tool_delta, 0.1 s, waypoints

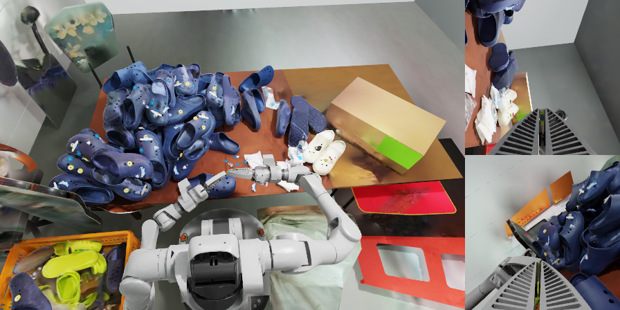R -14 1038 582, -100 0 5, 4 57 82, 4. L -51 1044 575, 78 -12 61, -1 -98 -18, 5. Camera 1298, 0 84 55, 100 1 0

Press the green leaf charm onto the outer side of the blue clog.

R498500507499500500501 L500499500500500500495
